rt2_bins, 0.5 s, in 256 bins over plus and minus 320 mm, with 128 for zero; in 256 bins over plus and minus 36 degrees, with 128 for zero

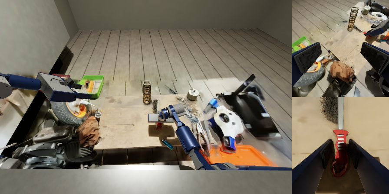R 580 -92 17, 42 -1 -91, -1 -100 0, 34. L 561 312 323, 52 -46 -72, -68 -73 -3, 86. Base. Camera 118 -2 781, 67 0 -74, 0 -100 0

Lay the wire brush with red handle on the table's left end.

0 125 126 139 128 127 127 255 128 128 128 128 128 128 0 128 128 128
